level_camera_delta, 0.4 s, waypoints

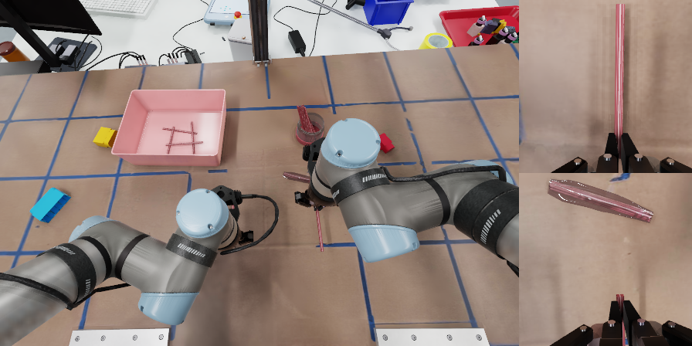R 117 617 181, 0 100 0, 100 0 3, 6. L -111 676 99, 0 100 0, 100 0 4, 6. Camera 704, -5 91 41, 100 5 0

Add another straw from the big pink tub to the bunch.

R500500500500500500498 L500514495499502500494
